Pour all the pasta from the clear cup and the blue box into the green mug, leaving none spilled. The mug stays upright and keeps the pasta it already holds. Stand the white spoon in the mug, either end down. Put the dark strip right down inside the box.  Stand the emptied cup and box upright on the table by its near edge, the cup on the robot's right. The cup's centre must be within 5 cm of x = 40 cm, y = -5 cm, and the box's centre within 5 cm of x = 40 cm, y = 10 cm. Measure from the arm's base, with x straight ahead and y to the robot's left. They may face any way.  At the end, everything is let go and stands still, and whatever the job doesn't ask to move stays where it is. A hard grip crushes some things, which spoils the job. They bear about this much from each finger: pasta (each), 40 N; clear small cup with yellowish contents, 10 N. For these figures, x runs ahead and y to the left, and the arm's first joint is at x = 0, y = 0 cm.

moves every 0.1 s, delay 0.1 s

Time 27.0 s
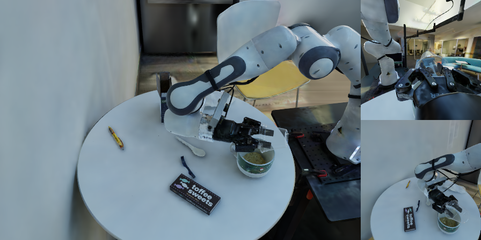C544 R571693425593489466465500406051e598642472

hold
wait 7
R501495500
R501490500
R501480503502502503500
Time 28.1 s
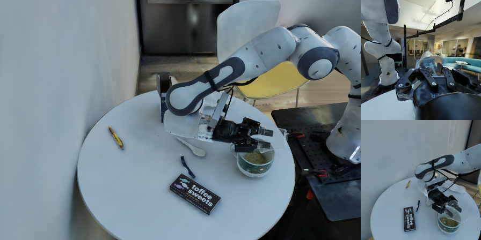C544 R571693425593488466465500406051e598643472

R500470505504504505500
R500461514507508508500
R501455521509511510500
R502459531511514512500
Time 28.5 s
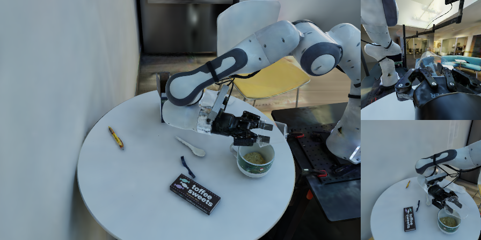C544 R570686427593493463463501407051e601638474

R503466537512516513500
R505480528509513511500
R507492532510512511500
R507502535511512511500
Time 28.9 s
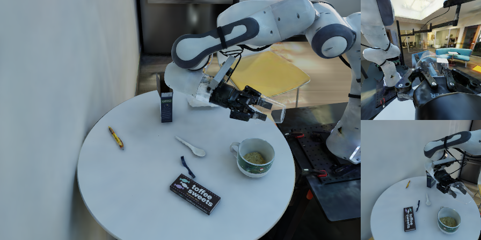C544 R568674437587506452452505413051e609626479

R508508530510509509500
R507511536510510510500
R506514541510510512500
R507514536508509511500
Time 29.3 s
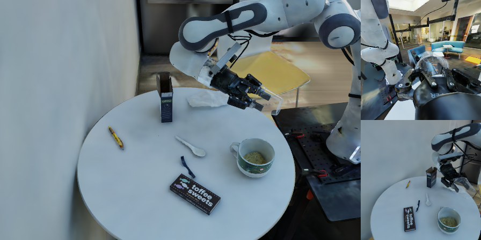C544 R567674446581517444442509419051e615620482

R507517539508509513500
R507520541509509514500
R508520535508507513500
R508523537508507513500
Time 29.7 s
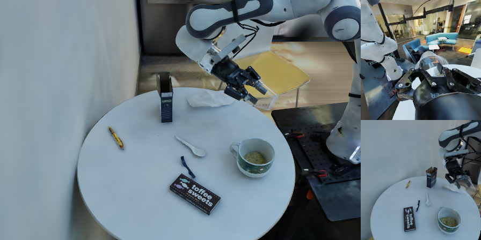C544 R566677457573529438433511427051e620616485

R508527539509508514500
R508525534508506512500
R509528536508507513500
R508531537509507514500
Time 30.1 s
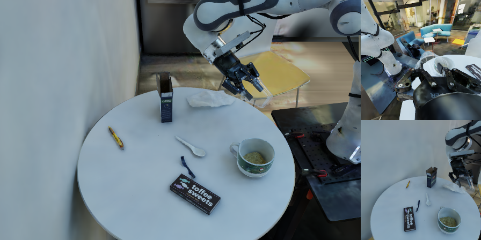C544 R565682466563541434425511435051e625612486

R509529531508506513500
R510532531509506513500
R510536532509507514500
R511532527508505512500
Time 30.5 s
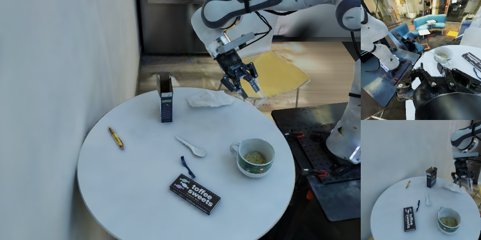C544 R563690475552552432418509444051e630609487

R512536526509505513500
R512541525510506514500
R512535520509504512500
R515538516511503513500
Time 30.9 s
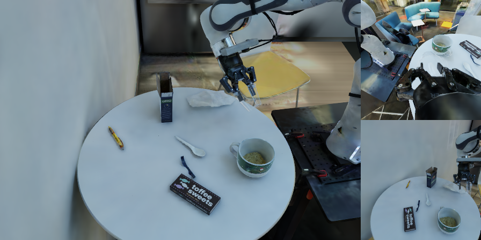C544 R562700481540562432412506454051e635607488

R515540513513502514500
R516540508517500515500
R519538502519498514500
R520529497521496514500
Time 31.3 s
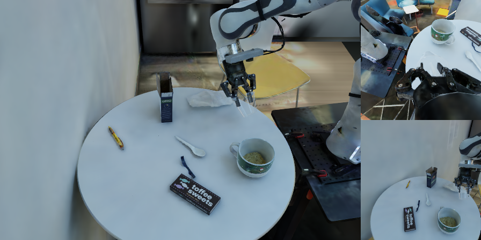C544 R562711485528573438408503461051e640604487

R520521494522496513500
R519512493523496513500
R519507493524496513500
R519504494524496513500
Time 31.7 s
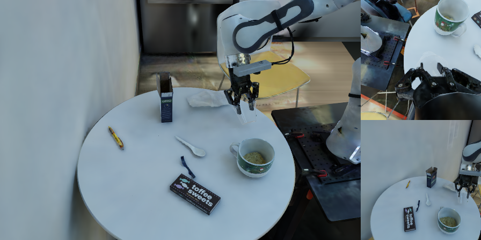C544 R563718482521586454408501461051e650601484

R518502494524496513500
R518502494523496513500
R517502495523496512500
R516503495523496512500
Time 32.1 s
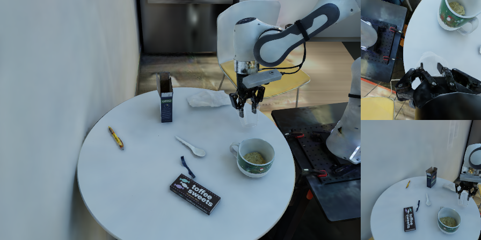C544 R565719480512596474408501461051e662598481

R515503496523495512500
R514504496522495512500
R513504496522495512500
R512503499517495510500
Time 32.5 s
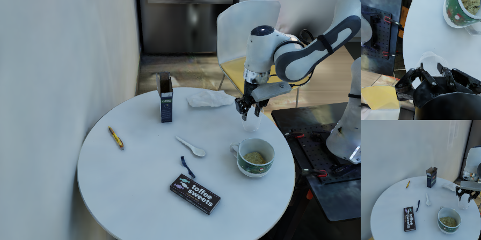C544 R567720477504600495408502462051e670598479

R510503501516495509500
R509502503516495509500
R507502505514495508500
R507502504512495507500
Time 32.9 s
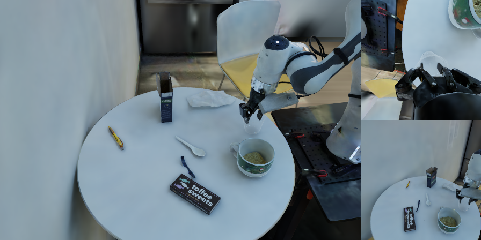C544 R569721475497599510407501462051e675598477

R506501505508495505500
R505500507506494503500
R504499508505494503500
R503499508504494502500
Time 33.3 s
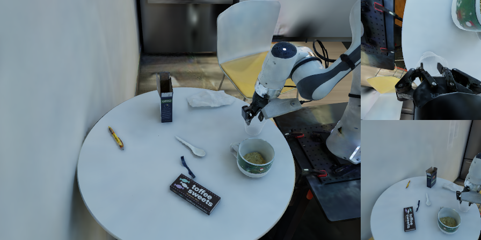C544 R570722474494599515407500462051e677598475

R503499507504494502500
R503500505503495502500
R503499503502496501500
R502499502
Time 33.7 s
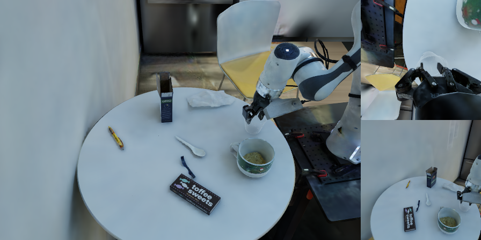C544 R570722475492598518409500459051e678598475

hold
hold
hold
hold
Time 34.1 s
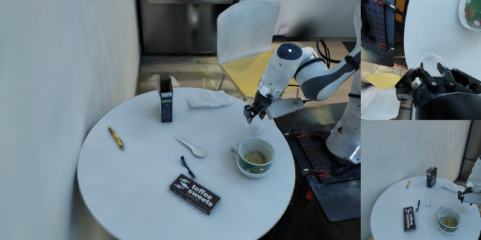C544 R571721476491598519409500458051e680598475

hold
hold
hold
R499501499
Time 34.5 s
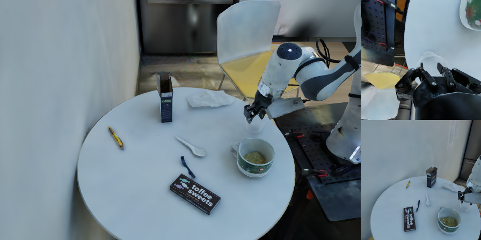C544 R571721476491598519410500457051e680598475

R499501499
R499501499499501500492
R499501499499501500492
R499501499499501500493
R499501499
